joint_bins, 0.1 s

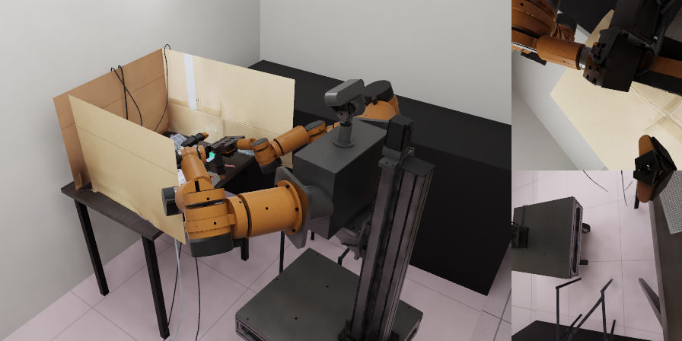R joints 159 -101 10 35 -1 -69 -85, 714 -86 33, -26 21 -94, -71 63 33, 150, tips -94 -45 167, -184 -206 115, -161 -230 108, -37 -90 43, -19 -109 35. L joints -146 -96 -90 37 -2 -42 68, 780 -63 158, 4 -94 33, 11 -33 -94, 151, tips -95 47 167, -184 208 114, -160 230 106, -37 91 41, -19 109 34. Torso joints 407. Base. Camera -604 1154 1267, 55 -62 -56, -75 -66 0

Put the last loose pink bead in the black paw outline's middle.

128 128 128 128 128 128 128 255 128 128 128 128 128 128 128 128 128 128 128 128 128 128 128 128 128 128 127 128 129 128 255 128 128 128 128 128 128 128 128 128 128 128 128 128 128 128 128 128 128 128
